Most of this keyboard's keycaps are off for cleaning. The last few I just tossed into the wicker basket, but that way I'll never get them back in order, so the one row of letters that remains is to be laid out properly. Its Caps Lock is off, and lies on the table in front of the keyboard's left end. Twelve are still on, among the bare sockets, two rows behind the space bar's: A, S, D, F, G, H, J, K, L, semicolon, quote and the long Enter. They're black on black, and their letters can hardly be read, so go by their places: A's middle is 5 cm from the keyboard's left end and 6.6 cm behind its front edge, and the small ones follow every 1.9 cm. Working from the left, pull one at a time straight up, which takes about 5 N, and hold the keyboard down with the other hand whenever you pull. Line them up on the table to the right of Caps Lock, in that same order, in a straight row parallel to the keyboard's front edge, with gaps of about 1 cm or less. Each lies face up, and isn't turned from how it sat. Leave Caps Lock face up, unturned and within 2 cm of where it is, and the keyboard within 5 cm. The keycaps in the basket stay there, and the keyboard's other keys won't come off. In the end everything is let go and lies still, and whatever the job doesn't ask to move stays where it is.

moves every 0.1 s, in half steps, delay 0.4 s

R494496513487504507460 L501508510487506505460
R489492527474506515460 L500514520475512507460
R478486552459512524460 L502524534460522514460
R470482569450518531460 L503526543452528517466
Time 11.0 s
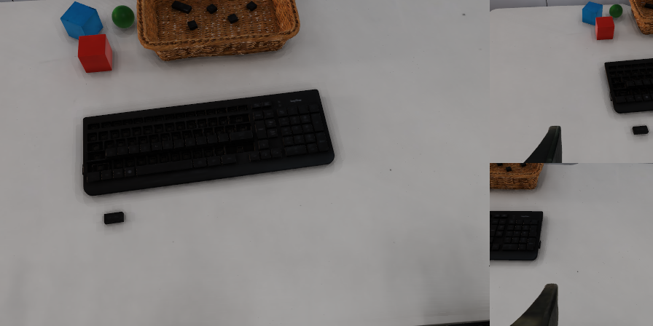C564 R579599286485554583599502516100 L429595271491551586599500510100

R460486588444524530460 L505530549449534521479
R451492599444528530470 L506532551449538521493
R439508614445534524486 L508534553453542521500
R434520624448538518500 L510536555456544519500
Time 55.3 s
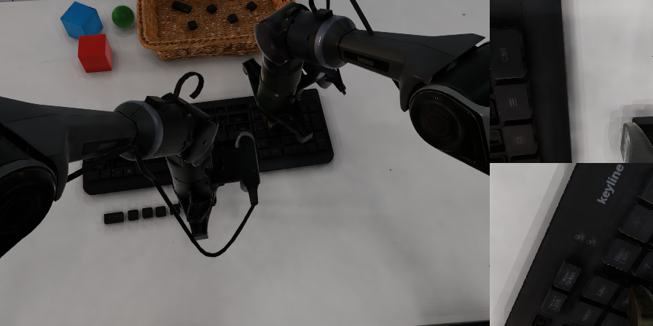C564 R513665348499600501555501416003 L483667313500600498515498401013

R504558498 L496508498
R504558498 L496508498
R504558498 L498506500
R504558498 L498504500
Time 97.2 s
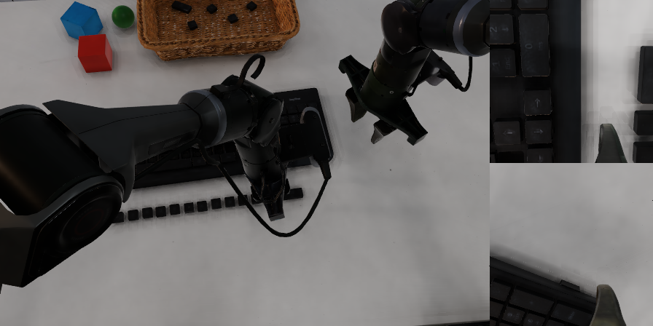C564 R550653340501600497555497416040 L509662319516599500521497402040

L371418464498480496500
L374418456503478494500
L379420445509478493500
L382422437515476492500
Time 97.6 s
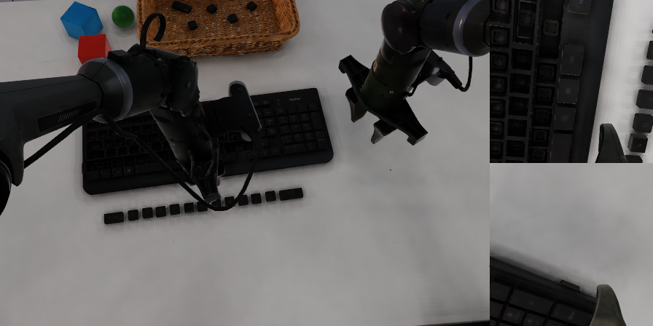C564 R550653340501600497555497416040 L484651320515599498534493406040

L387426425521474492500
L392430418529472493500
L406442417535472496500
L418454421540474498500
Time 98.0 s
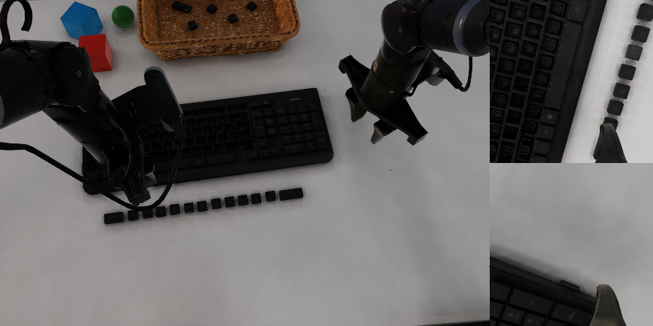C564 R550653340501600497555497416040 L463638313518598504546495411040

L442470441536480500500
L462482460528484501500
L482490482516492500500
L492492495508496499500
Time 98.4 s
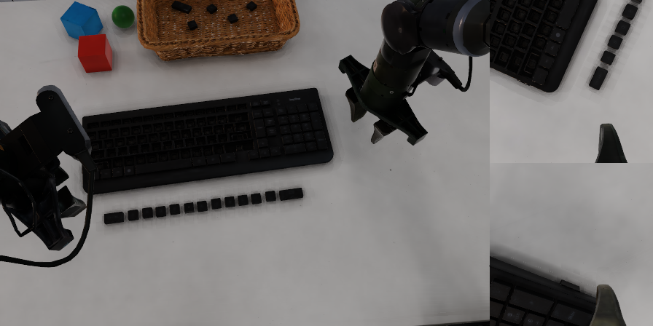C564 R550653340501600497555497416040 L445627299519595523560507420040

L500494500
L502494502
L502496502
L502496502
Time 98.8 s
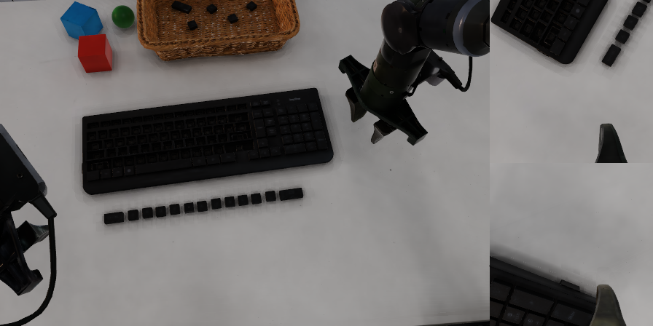C564 R550653340501600497555497416040 L438624292516591537566518427040

L502496502
hold
hold
hold
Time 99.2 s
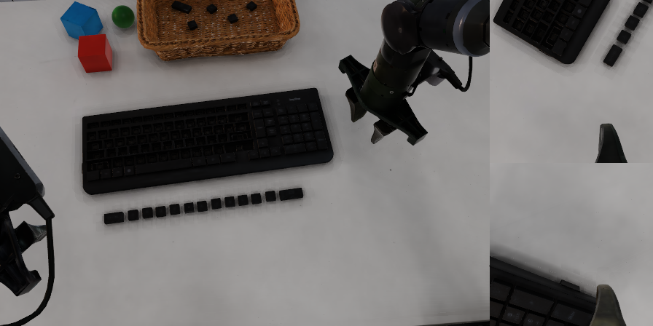C564 R550653340501600497555497416040 L438624292516591538566519428040

hold
hold
hold
hold
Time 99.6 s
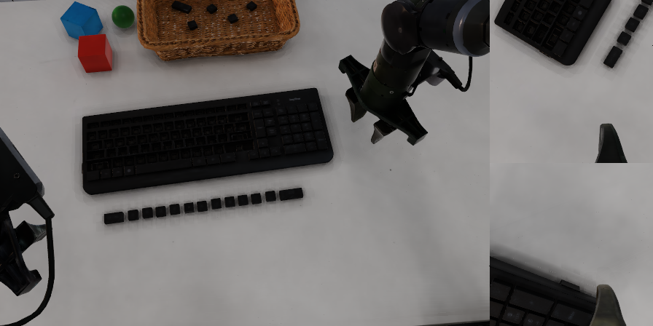C564 R550653340501600497555497416040 L438624292516591538567519428040

hold
hold
hold
hold
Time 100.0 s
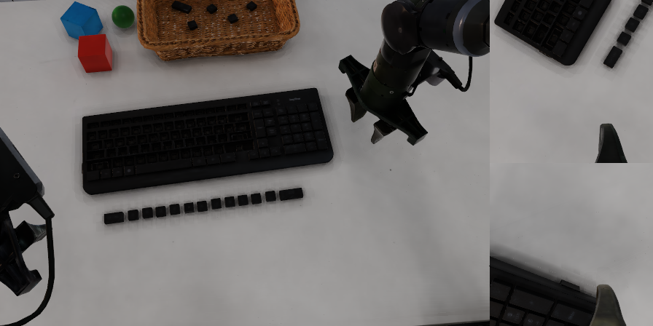C564 R550653340501600497555497416040 L438624292516591538567519428040

hold
hold
hold
hold
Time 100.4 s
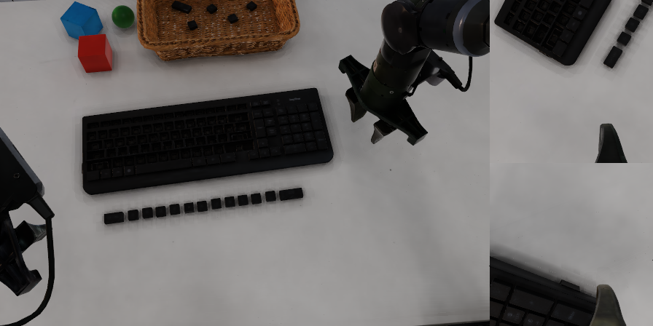C564 R550653340501600497555497416040 L438624292516591538567519428040

done
